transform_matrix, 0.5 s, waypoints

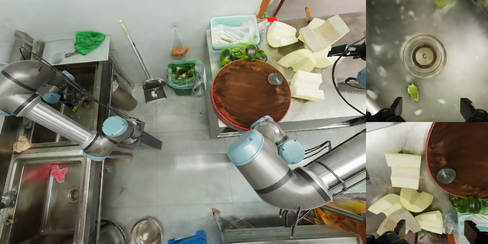R 375 -512 430, 50 -1 -87, 0 100 -1, 87. L 173 1059 -107, -8 3 -100, -46 -89 1, 87. Camera -118 3 980, 24 11 -96, 16 -99 -7
right matrix: -0.868 -0.003 0.497 0.375 -0.008 1.000 -0.008 -0.512 -0.497 -0.011 -0.867 0.430; gripper: 0.087
left matrix: 0.885 -0.458 -0.084 0.173 -0.457 -0.889 0.033 1.059 -0.089 0.009 -0.996 -0.107; gripper: 0.087

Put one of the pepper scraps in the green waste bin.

left matrix: 0.983 -0.184 0.002 0.152 -0.184 -0.983 -0.001 1.116 0.003 0.001 -1.000 -0.163
